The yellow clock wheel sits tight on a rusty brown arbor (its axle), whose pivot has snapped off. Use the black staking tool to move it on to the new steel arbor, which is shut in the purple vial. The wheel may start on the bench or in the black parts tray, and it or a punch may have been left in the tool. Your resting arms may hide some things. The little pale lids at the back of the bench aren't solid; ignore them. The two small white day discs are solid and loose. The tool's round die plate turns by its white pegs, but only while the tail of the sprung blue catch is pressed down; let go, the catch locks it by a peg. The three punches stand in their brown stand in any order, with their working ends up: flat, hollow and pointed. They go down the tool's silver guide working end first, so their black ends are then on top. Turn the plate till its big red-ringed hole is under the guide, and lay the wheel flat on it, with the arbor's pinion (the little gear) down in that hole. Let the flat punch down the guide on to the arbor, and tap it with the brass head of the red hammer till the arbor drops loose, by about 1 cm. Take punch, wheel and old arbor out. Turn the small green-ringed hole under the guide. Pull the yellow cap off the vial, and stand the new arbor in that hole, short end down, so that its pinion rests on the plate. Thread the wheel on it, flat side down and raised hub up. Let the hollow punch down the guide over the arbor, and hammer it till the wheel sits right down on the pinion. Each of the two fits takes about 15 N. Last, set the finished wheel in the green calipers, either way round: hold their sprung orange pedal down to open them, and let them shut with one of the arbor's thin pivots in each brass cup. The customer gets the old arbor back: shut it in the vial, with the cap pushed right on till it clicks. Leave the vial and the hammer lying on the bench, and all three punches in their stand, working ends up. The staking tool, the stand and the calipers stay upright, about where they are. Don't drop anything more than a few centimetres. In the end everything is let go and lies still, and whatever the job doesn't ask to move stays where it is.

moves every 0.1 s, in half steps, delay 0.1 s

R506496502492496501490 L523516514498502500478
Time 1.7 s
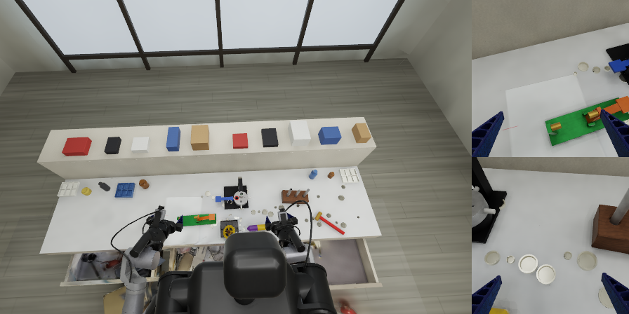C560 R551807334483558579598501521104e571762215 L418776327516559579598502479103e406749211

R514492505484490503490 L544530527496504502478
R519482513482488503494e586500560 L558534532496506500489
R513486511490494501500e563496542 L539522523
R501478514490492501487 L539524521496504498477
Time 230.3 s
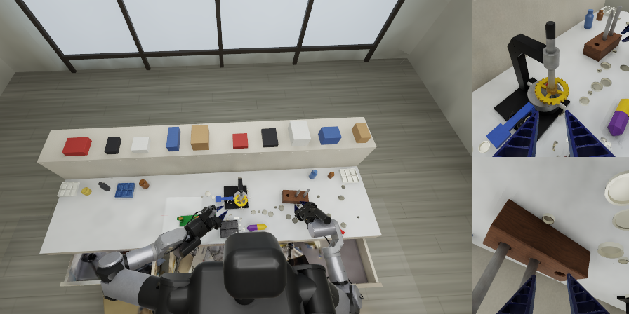C560 R586811349492582557420529448033e600756240 L484784336567538564569500428030e385729259

R570512477475496490500
R568512477475494490500
R560510478478494492500
R560510476476492492500
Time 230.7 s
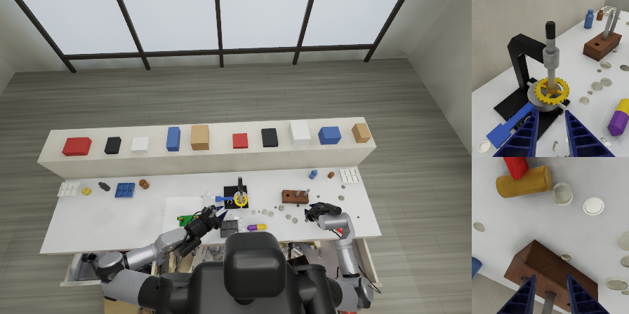C560 R599814344495591541424524440033e608749247 L484784336567538564569500428030e385729259

R562510472472490492500
R552508480478492494500e512482535
R541506481480492497500e506486534
R535506482480492497500
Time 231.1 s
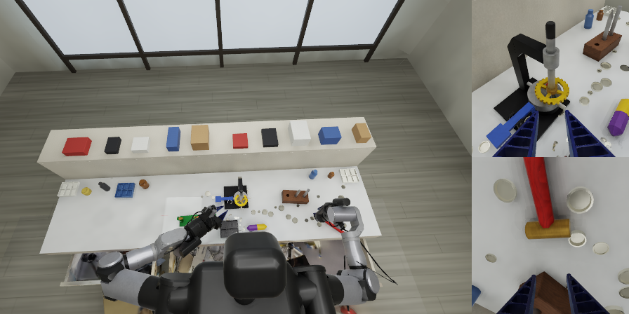C560 R610816339498597525430516431033e612744254 L484784336567538564569500428030e385729259

R535504484482492497500
R525504486484494499500
R523502490486494497500
R517502491488494497500
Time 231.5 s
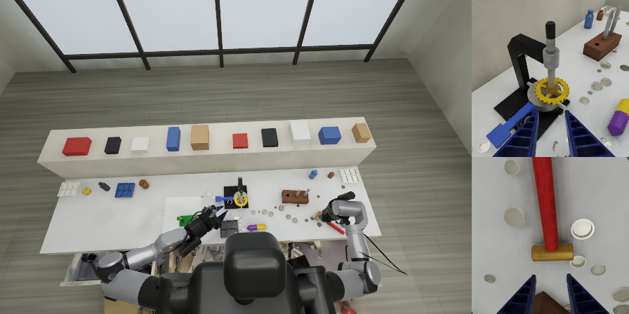C560 R617817336498599512434508425033e613741260 L484784336567538564569500428030e385729259

R513502491490496499500
R511500491492496499500
R513500493492494499500
R511500493492494499500
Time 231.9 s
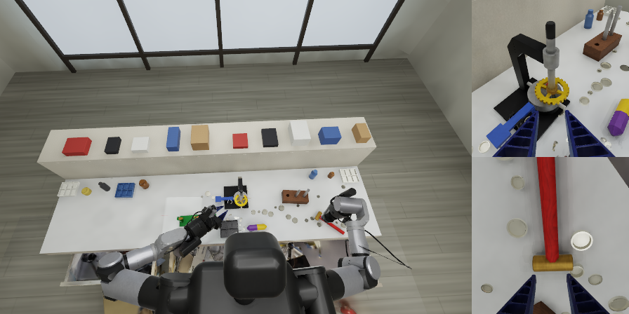C560 R619817334499600505437504423033e613739264 L484784336567538564569500428030e385729259

R511500493492496499500
R508500495494498500500
R504500498
hold
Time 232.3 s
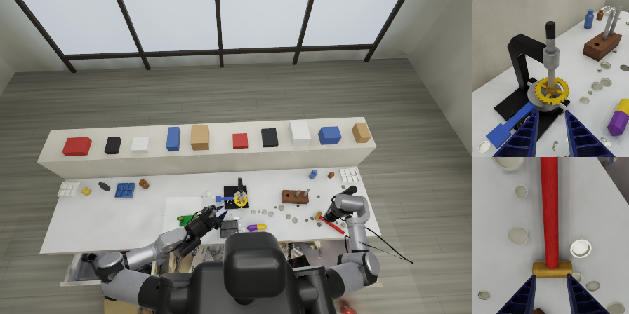C560 R621817333499600501439500421033e613738267 L484784336567538564569500428030e385729259

hold
hold
R500518498
R500534498
R498538498
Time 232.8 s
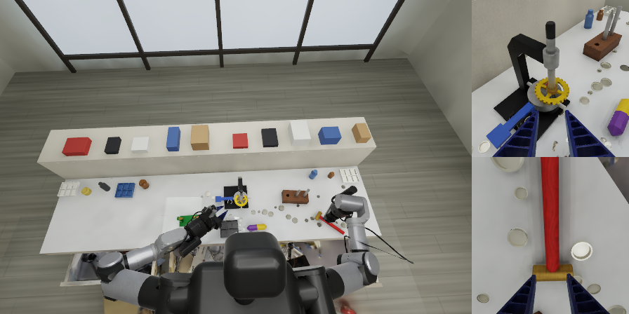C560 R621819333499600501439500421033e613738267 L484784336567538564569500428030e385729259

R500530500
R500520502
R500516502
R500516502
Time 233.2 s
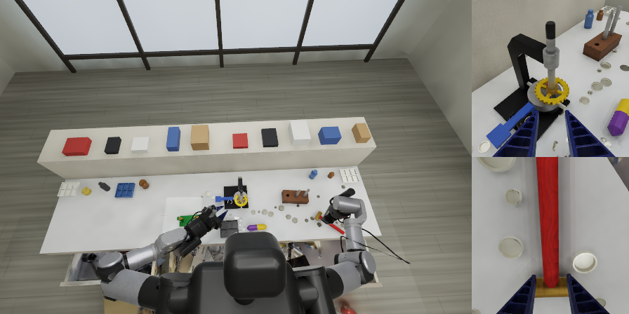C560 R621825332499600501439500421033e611740268 L484784336567538564569500428030e385729259

R498516500
R500512500
R500512502
R500514502
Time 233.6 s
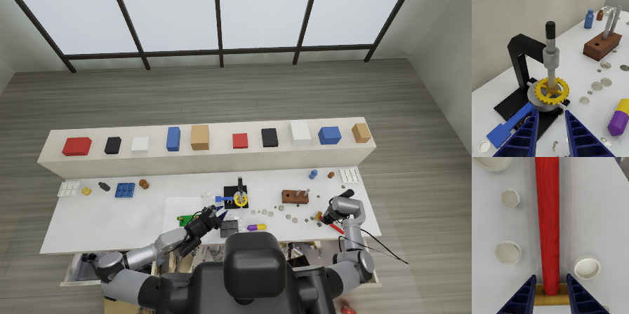C560 R621827332499600501439500421033e610741268 L484784336567538564569500428030e385729259

R498512500
R500506500
hold
hold
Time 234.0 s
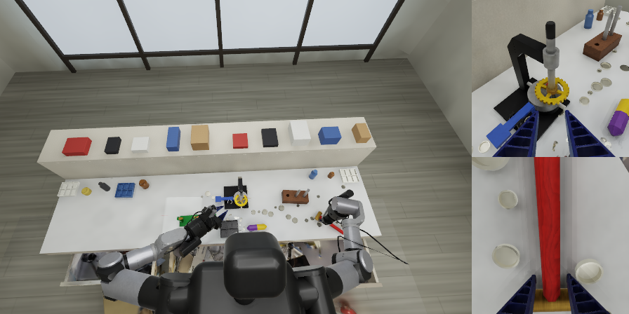C560 R621829332499600501439500421033e610742269 L484784336567538564569500428030e385729259

hold
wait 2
R500500500498500500466
R500500500498500500466
R498500500500500500480
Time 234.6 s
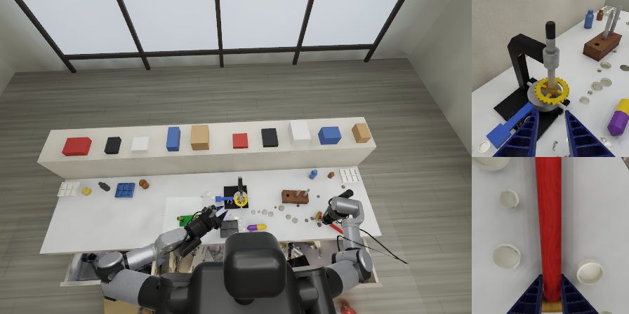C560 R621829332499600500439500421018e609742269 L484784336567538564569500428030e385729259

R500500500500500500484
R500500500500500500484
R500500500500500500484
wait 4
R488464497502500504490
R476426496505502510490
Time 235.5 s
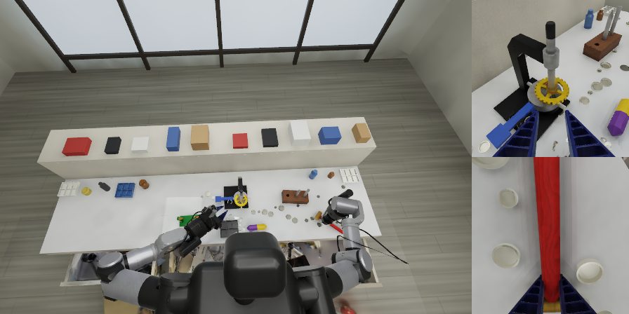C560 R620828332499600500439499421017e610742268 L484784336567538564569500428030e385729259

R462430497509504517490
R444456494508506523490
R447472490506506523490
R448470492506508523490
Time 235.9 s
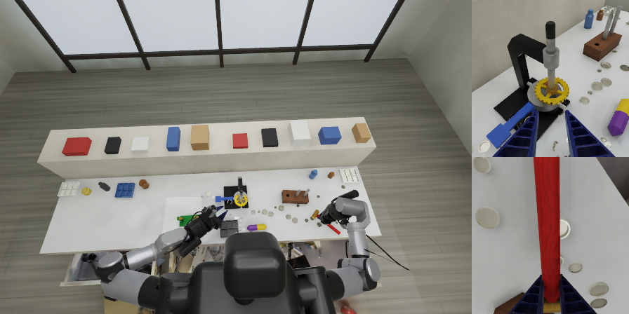C560 R611817331485599506436495423017e613740262 L484784336567538564569500428030e385729259

R440466492504510526490
R446470494502508524490
R446470496500508522490
R440466494498510524490
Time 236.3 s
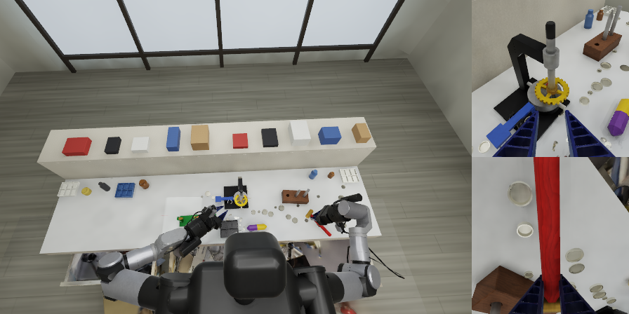C560 R599810330469595509433485427017e613742257 L484784336567538564569500428030e385729259

R442468496498508524490
R442468496498508524490
R438466498496510526490
R444468498496508524490
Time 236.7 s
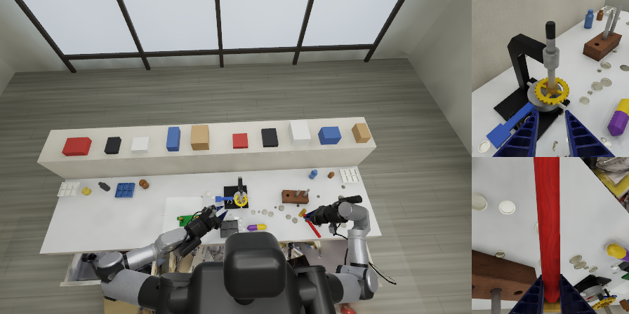C560 R587804329453588510432472432017e611744255 L484784336567538564569500428030e385729259

R444468498494508524490e502498496
R438466500492508526490e502498496
R448472498495506520490
R444470502494508522490
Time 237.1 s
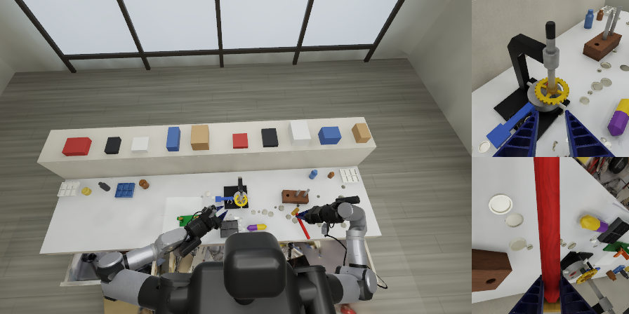C560 R574797328439579510434457438017e611745255 L484784336567538564569500428030e385729259

R438466504490508523490
R442468504492506522490
R441466506492506524490
R437464506490508525490e496504506
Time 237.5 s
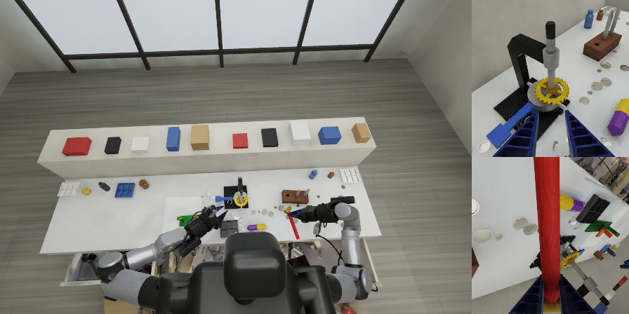C560 R562791329428568509439443445017e608748255 L484784336567538564569500428030e385729259

R443468506490506521490e498502504
R445472506489506519490
R437464512488506523490
R441466510490504523490
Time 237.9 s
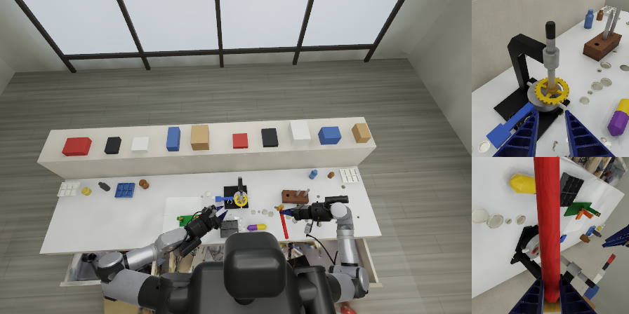C560 R550785330418557508447429454017e606750256 L484784336567538564569500428030e385729259

R441468512488506521490
R437466514486508523490
R443466512490504521490
R445468514488504521490
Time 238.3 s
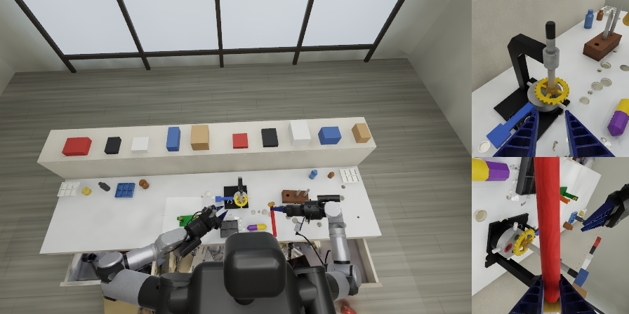C560 R538779332410544507457417464017e601754258 L484784336567538564569500428030e385729259

R441464518486506523490
R443466516487504521490
R442468520487504521490
R440466524486504523490
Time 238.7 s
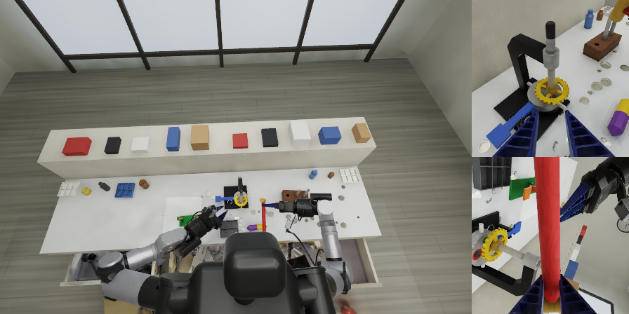C560 R526772336405530507469409474017e596758262 L484784336567538564569500428030e385729259

R442468520487504521490
R444468524487504521490
R442466526485504521490
R446468524485504519490
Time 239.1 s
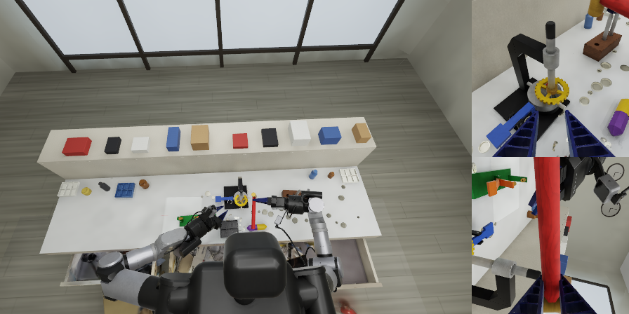C560 R514767340402516508483403486017e589761265 L484784336567538564569500428030e385729259

R469480514493502512490
R475484514495502510490
R473482518493502512490
R471480514493502512490
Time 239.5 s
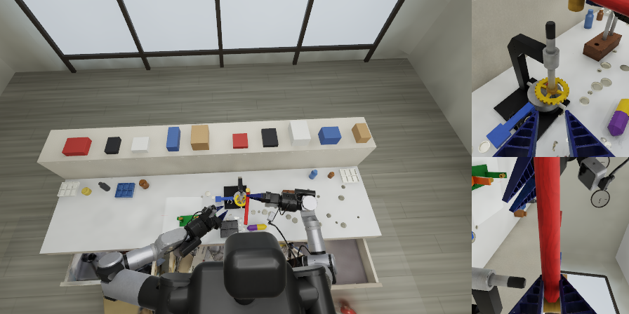C560 R507763344401508509491401492017e584762268 L484784336567538564569500428030e385729259

R477484512493502508490
R481486511496500506490
R485490509498500506490
R487492507496500506490
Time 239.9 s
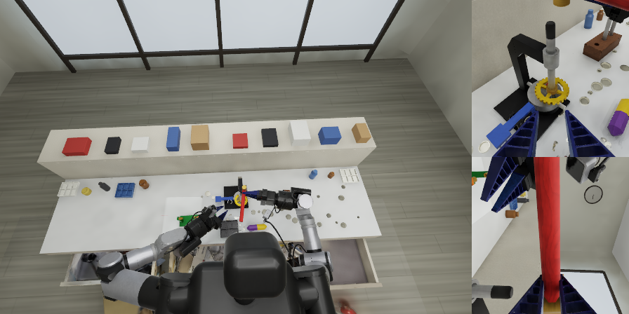C560 R503761346401504510496400497017e581763270 L484784336567538564569500428030e385729259

R489490507496500506490
R489488507
R490490505498502504490
R490492505
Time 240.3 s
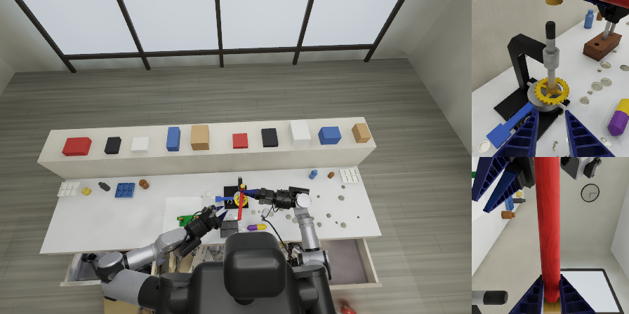C560 R501759348401501511499400499017e580763271 L484784336567538564569500428030e385729259

R494496504
R498496502
R498496502
R498496502
R498496500
R498496500
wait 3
R500528500
R498558502
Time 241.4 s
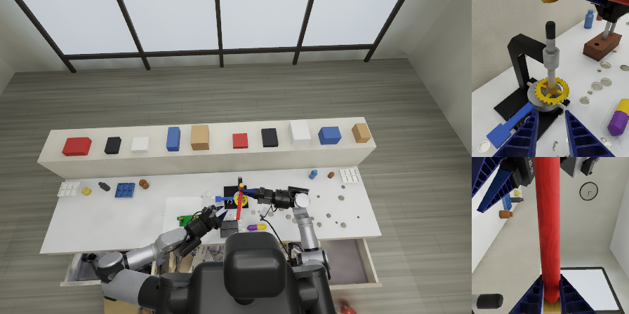C560 R500760348401501511499400499017e579763271 L484784336567538564569500428030e385729259

R498570500
R500550500
R502536498
R502520496
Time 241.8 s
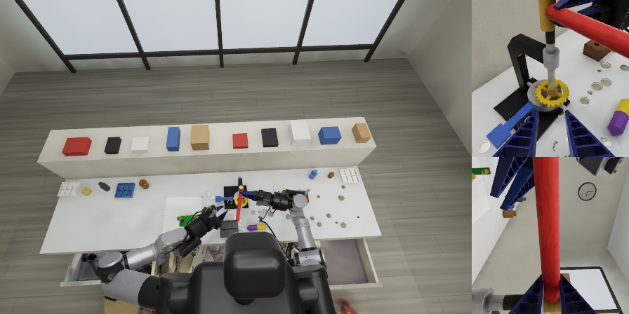C560 R499768349401498511501400498017e576764272 L484784336567538564569500428030e385729259

R502476496
R502430496
R502438498
R502484500e514494501
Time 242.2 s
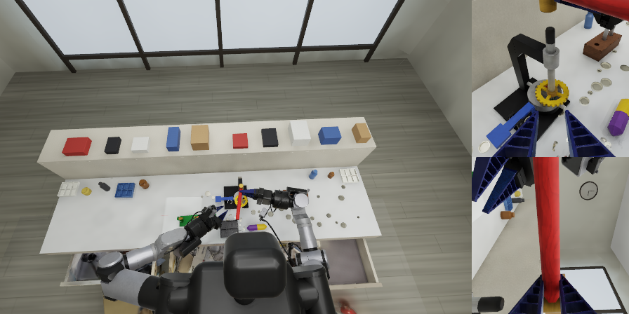C560 R499760348401500511500400500017e578763271 L484784336567538564569500428030e385729259

R502504500
hold
hold
hold
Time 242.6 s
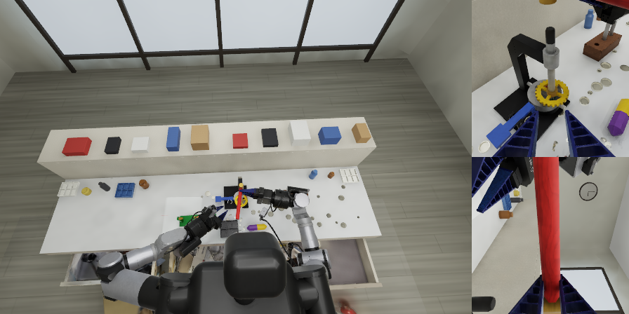C560 R499759348401500511500400500017e580762272 L484784336567538564569500428030e385729259

hold
R528516494505494490490
R553532488510488479490
R547528493509490481490
R545526493509492481490
R555532492512492477490
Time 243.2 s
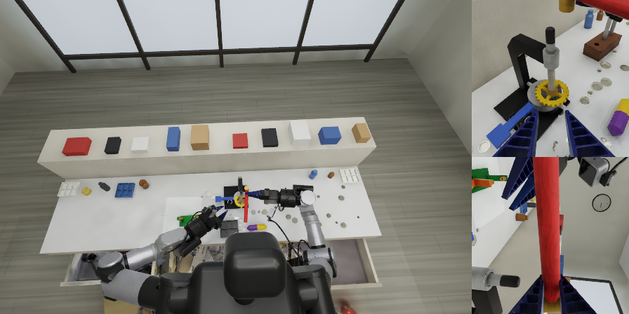C560 R508765346401512504488401493017e586759274 L484784336567538564569500428030e385729259

R553530494512492479490
R553530494512492479490
R559534492512492477490
R559532494512494479490
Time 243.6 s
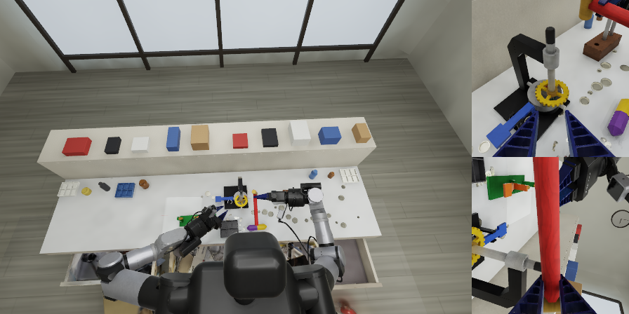C560 R519771344404528500472405483017e592755275 L484784336567538564569500428030e385729259

R557530494512494479490
R561534492512492479490
R563534492512494479490
R563534494512494479490
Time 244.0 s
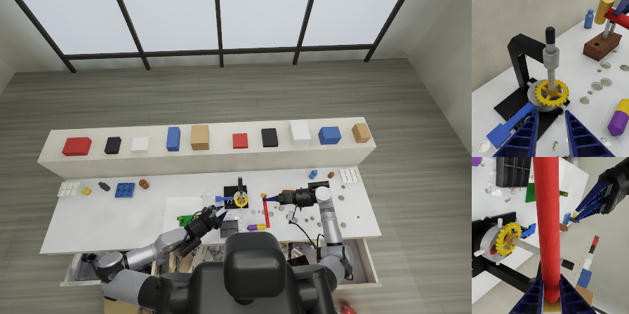C560 R532778343410543499459413473017e598750275 L484784336567538564569500428030e385729259

R563534490512492479490
R563534492512494479490
R565534492512494477490
R565534490510492477490
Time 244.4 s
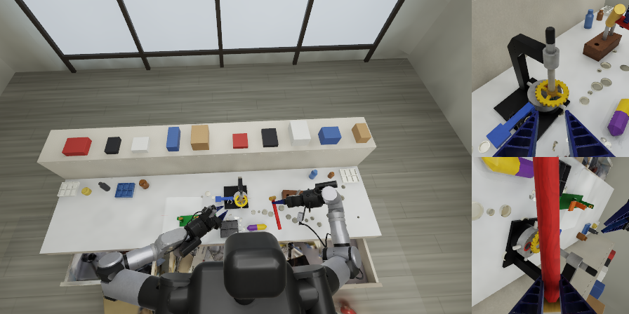C560 R545785341418557499448424462017e603747273 L484784336567538564569500428030e385729259

R563532492510492479490
R563534490510492479490
R565536490510492477490
R565534490510492477490e525476490
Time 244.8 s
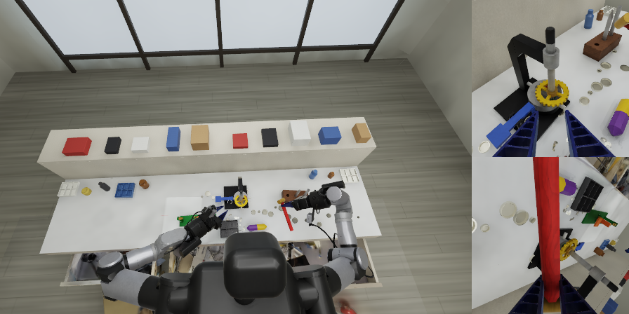C560 R558792340428569499439437452017e607743272 L484784336567538564569500428030e385729259

R565534490510492479490e525474490
R565534490510492479490
R565534490508492476490
R565532492508492476490
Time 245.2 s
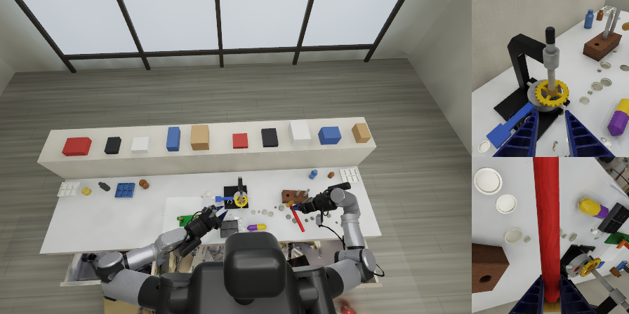C560 R572798338440580501433451444017e612738270 L484784336567538564569500428030e385729259

R565532492508490476490
R567534491506490476490
R567534491506490476490
R567534491506490476490
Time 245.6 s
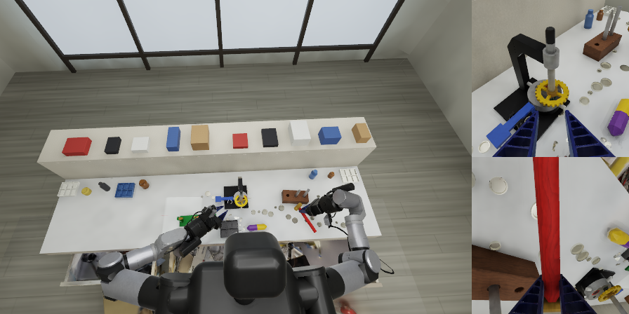C560 R585805337455589502431467436017e614736268 L484784336567538564569500428030e385729259

R565532492506492478490
R565530492504492476490
R569530491502490474490
R565530490502490476490
